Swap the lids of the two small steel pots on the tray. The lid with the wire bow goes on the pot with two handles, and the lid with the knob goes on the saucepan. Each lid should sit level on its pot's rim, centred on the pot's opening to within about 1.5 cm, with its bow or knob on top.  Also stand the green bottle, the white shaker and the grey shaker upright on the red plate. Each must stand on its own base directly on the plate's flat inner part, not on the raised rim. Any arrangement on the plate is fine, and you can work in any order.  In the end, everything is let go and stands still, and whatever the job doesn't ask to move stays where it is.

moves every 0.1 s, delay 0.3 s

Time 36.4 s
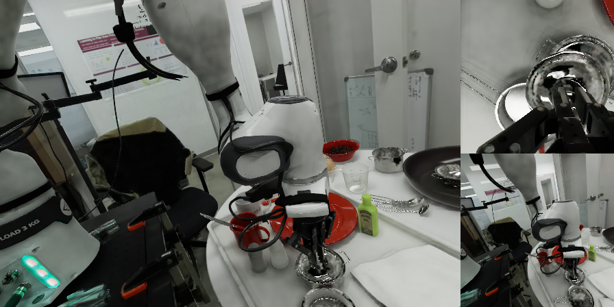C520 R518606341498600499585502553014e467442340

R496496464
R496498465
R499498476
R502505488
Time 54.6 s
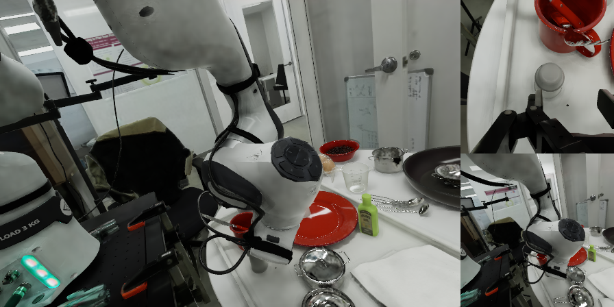C520 R491605362475583550591502542061e464446310

R490493502502502499500
R492493502
R495493502
R497492504
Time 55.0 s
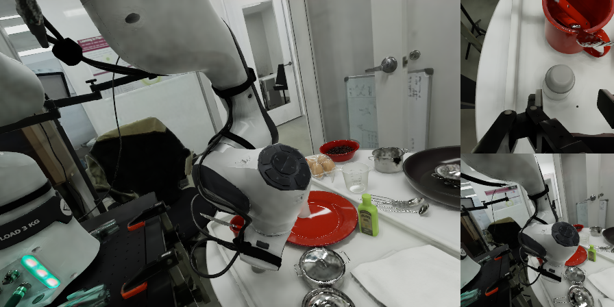C520 R488606361476583550592502540061e464446308

R499492505
R499492505
R500493505
R500493505
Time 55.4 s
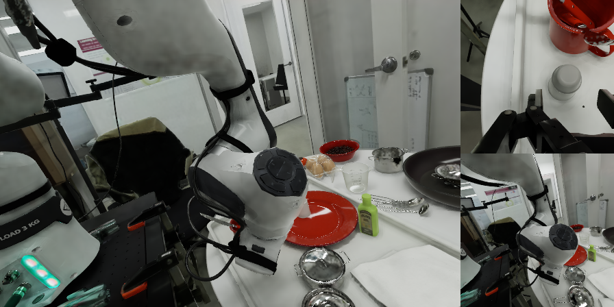C520 R487606360476583551592502539061e463446307

R499493503
R499495501
R499496499
R500497499
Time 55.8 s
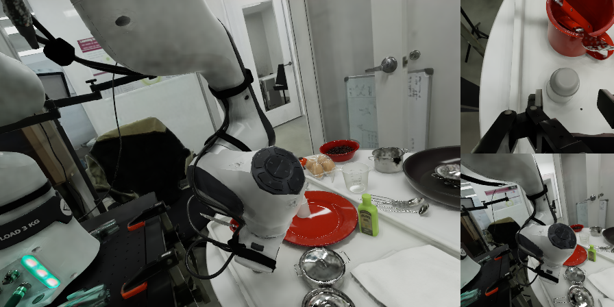C520 R487605362477583552592501539061e463446306

R500498499
hold
hold
hold
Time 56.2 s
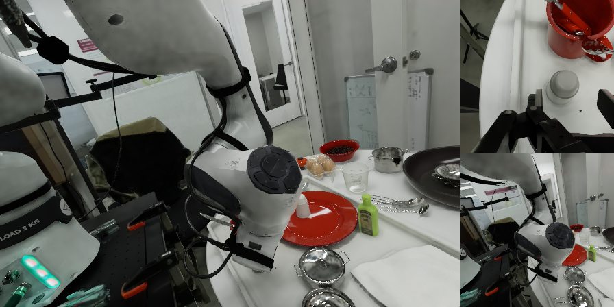C520 R487604361478582552592500539061e462445305

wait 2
R499509506
R498516510
R497521514
R498520512
R499521512
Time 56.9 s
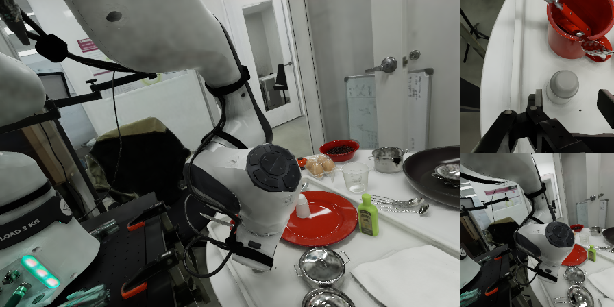C520 R486604362478583552592500539061e462445306

R501521511
R503520510
R503520510
R504519509
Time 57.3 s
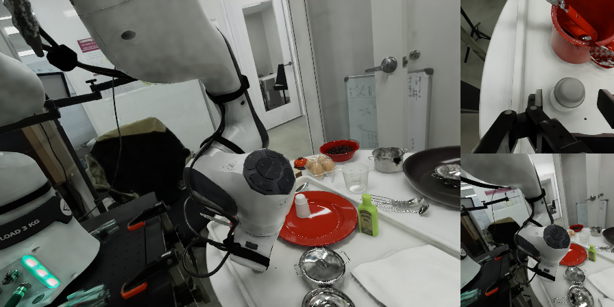C520 R484607364477583551592501540061e464448306

R504519509
R503519509
R503518508
R504515507
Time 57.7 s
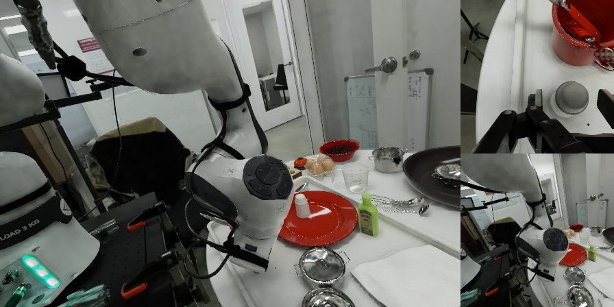C520 R483610366477583551592501540061e465451306

R504513505
R505511504
R505510503
R505510503
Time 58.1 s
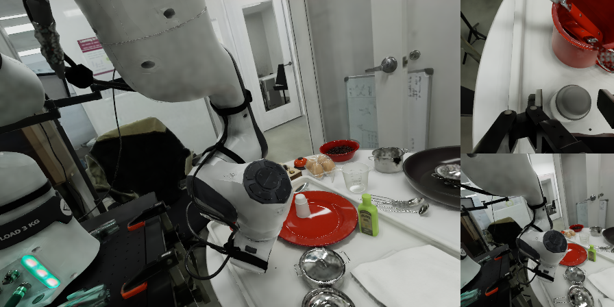C520 R483612367477583551592501540061e466453307

R504509503
R502508502
R500505500
R500502498
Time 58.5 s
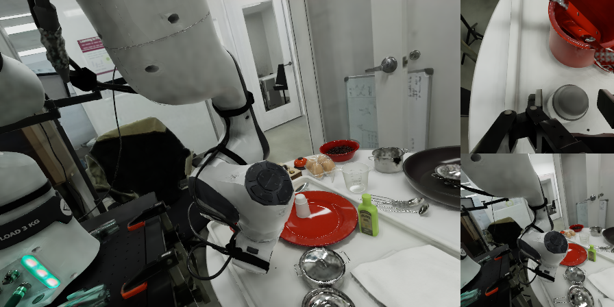C520 R484613368478583552592500539061e467454307

R499500497
R499499497
R499498498
R499498498
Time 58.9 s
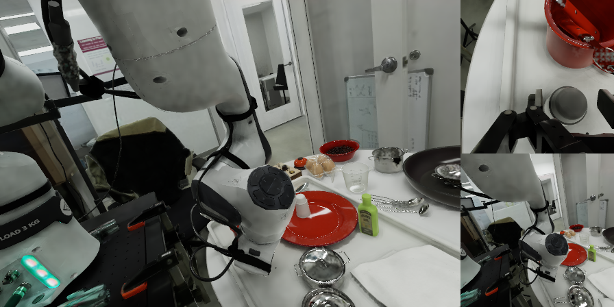C520 R485615369478582552592500539061e468456307

R499498499
R499498499
R499498499
R499498499
R499498499
R500498499500500500460
R499498499500500500460
R499498499500500500460
R499498500500500500460
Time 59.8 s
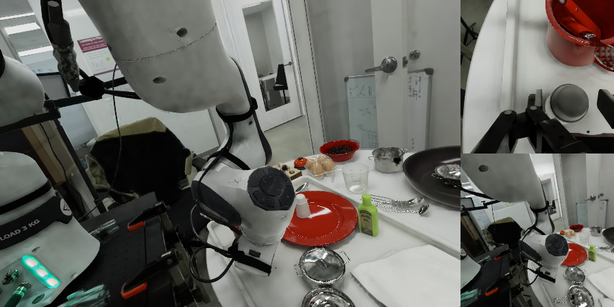C520 R484615368478583552592500539060e468456307

R498498500500500500460
R498499500500500500461
R498499500500500500461
hold
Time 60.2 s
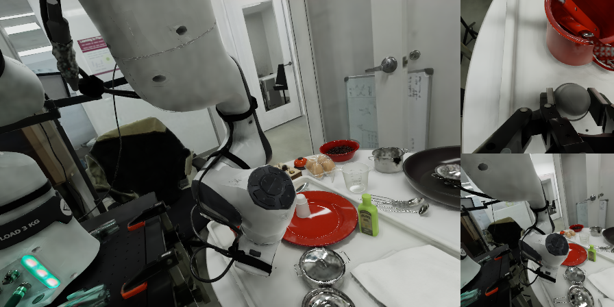C520 R485615368478583552592500539039e467456307

hold
hold
hold
R503491495
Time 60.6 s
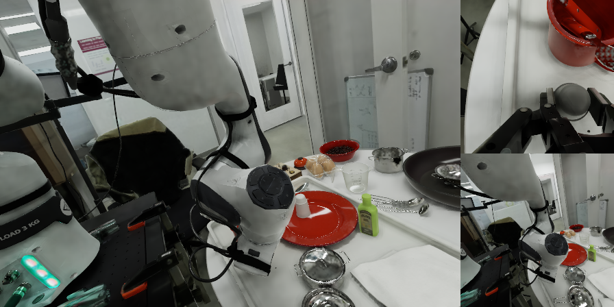C520 R484614368478583552592500539039e467455307

R505483490
R513475485
R519470483
R529470488
R536473494
R539479500501501503490
R541485509501501503490
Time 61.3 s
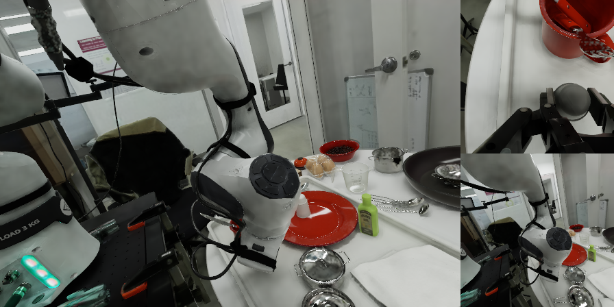C520 R490608364480584551592498540039e465449308

R542489516500501503490
R543492521500501503490
R533496517500500504490
R531499521500500504490
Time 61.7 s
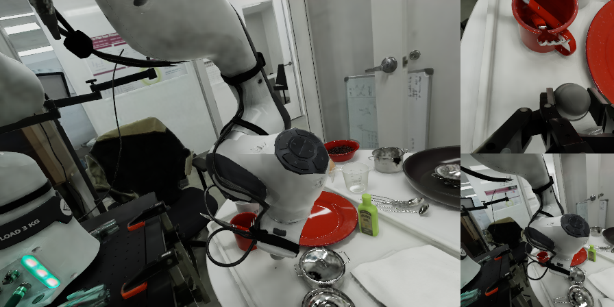C520 R502601364481583552592497539039e464445311

R530502525499500504490
R532504530499500504490
R525507526500500504490
R522513530500500504490
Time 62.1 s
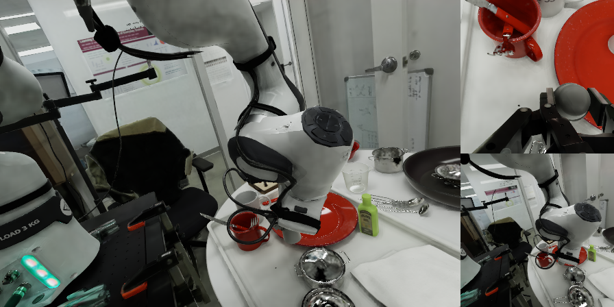C520 R512597371481583552592497539039e466445317

R520519532500501504490
R520523536500501504490
R516521528500501504490
R513527524499500503490
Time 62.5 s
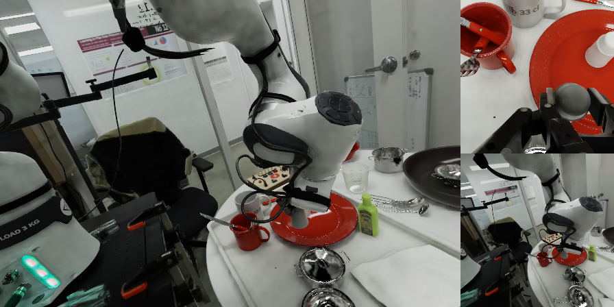C520 R518596379481583552592497539039e468447322

R510531519499501503490
R509533515499501503490
R508532513499501503490
R507531508499501503490
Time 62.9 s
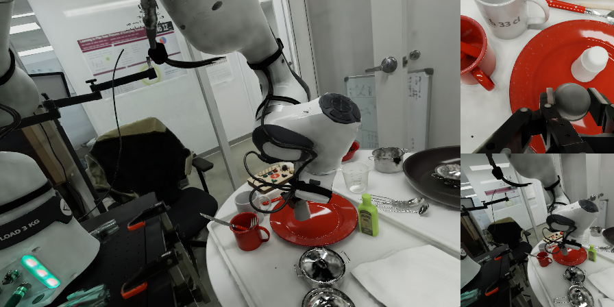C520 R522599389480583552592497539039e471452327

R506529503
R506527500
R505525498
R504523498
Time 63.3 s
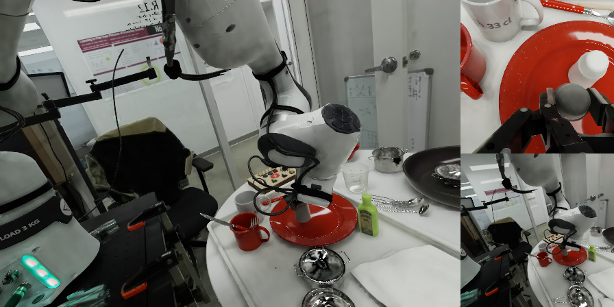C520 R523606393479582553592498539039e473458330

R503523499
R503523499
R502521499
R502518498
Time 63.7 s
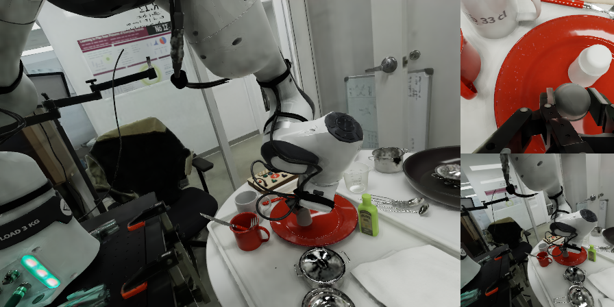C520 R523609393479582553592498539039e474461330

R502515498
R503514497
R502513497
R502513497
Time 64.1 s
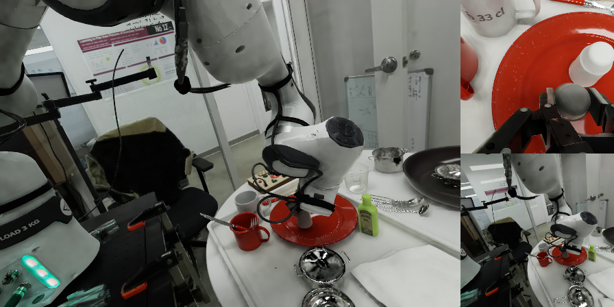C520 R523611393479582553592499538039e475463330

R501512498
R501509500
R501505500
R500501501
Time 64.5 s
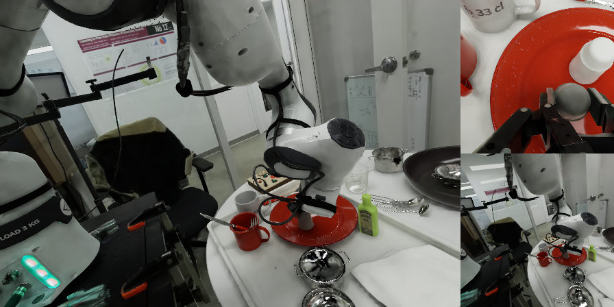C520 R524612393479583552592499539039e475464330

hold
hold
R498500499
R498500499
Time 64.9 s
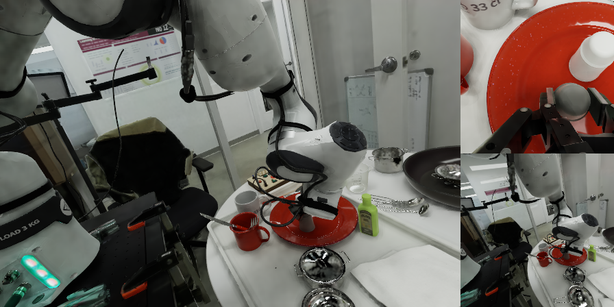C520 R525614393478583552592500538039e475466331

R498500499
R498500499
R498500499
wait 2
R499500499500500500519
R499499499500500500519
R499498498500500500519
R501496498500500500512
R505481492
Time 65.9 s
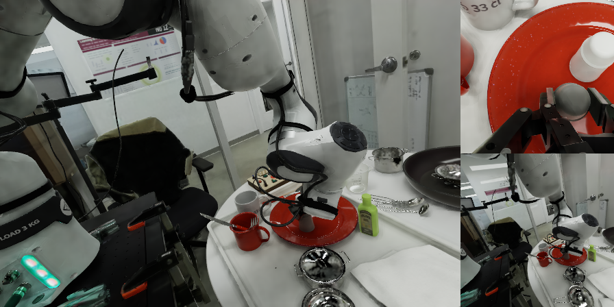C520 R524614393478583552592501539046e475466331

R510467485
R522456479494500496500
R532449476488500494500
R540447477482500492500
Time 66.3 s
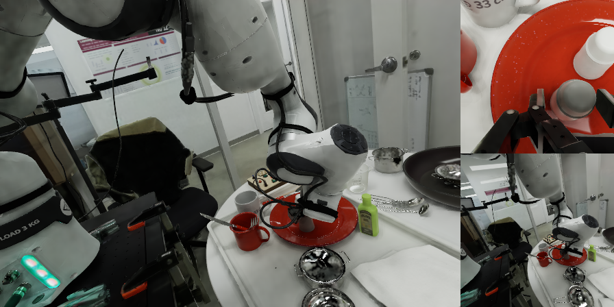C520 R524614391477583551592501539058e475465331

R543448481478499491500
R543454486478499491500
R543460490479500491500
R539468491482500492500
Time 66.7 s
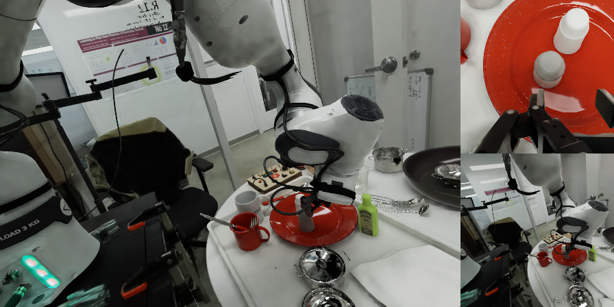C520 R536603382483591539592500538058e473457335

R536476490485500493500
R533482490487500494500
R530486491490501495500
R526488493492501496500
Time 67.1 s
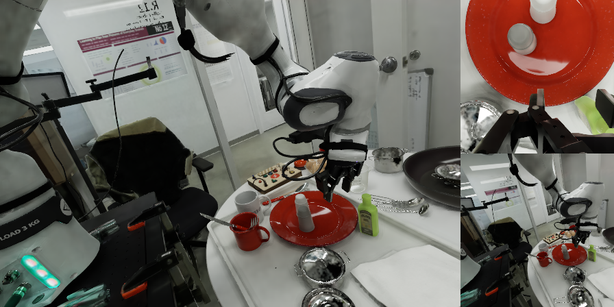C520 R547595380490597521592501539058e470451346

R519492498495500497500
R516498500495500497500
R514503501496500497500
R513505502496500498500
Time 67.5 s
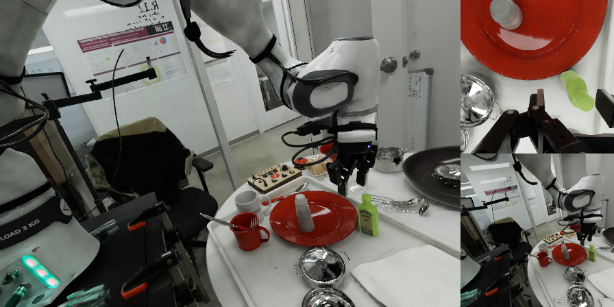C520 R556590375495599509592501539058e469451352

R512506503496500498500
R513505503496500498500
R513505503497500497500
R512504503497500497500
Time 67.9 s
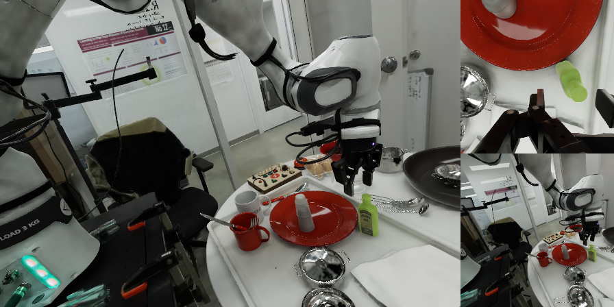C520 R558592374497600504592501539058e470453354

R509502504
R508500504
R506498505
R506498505
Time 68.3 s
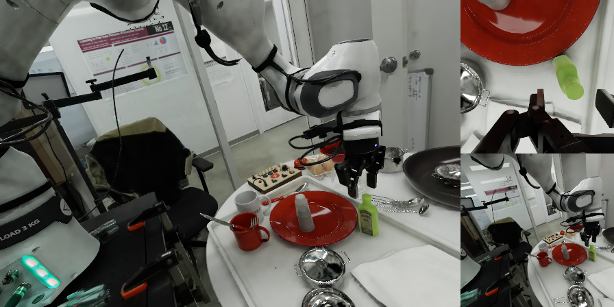C520 R560594374499600500592501539058e470455356

R505498505
R504498505
R504498504
R502499504
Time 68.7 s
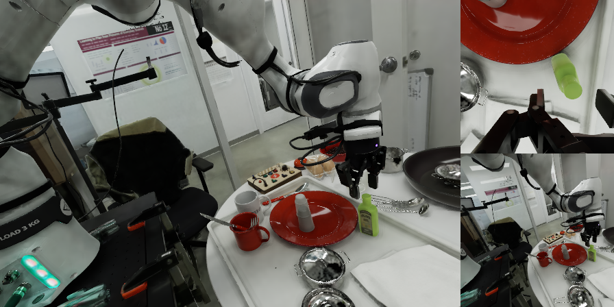C520 R561594374499600499592501539058e470456357

R502500503
hold
hold
hold
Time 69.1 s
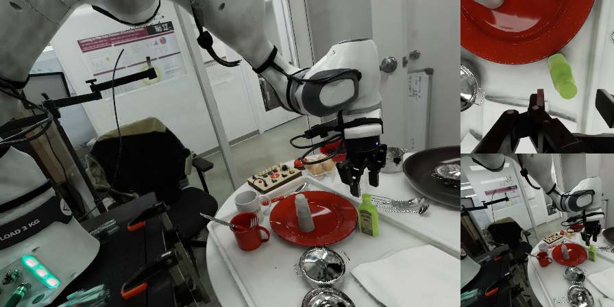C520 R562593375500600499592500539058e470456357

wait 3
R500506501
R500511501
R500514501
R500514501
R501513502
R501511502
R502510503
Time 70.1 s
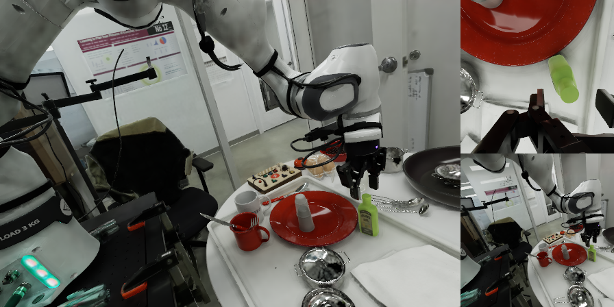C520 R561596374500600499592500539058e471458357

R502510502
R502507502
R501505502
R501502502
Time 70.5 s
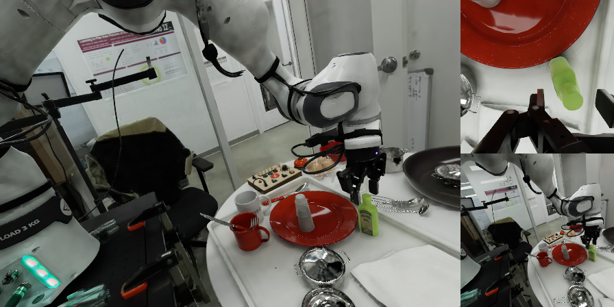C520 R561600375500600499592500539058e471461357

R501500502
R501500502
hold
hold
